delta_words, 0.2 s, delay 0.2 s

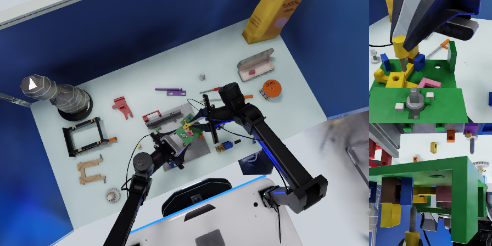R 25 776 114, -83 52 -17, 21 2 -98, 10. L -11 819 68, 72 27 64, 67 0 -74, 68. Camera 968, 0 99 15, 100 0 0

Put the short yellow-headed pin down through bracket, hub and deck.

R left 7 down 1 away 2 tipnear 1 close 10 L close 41
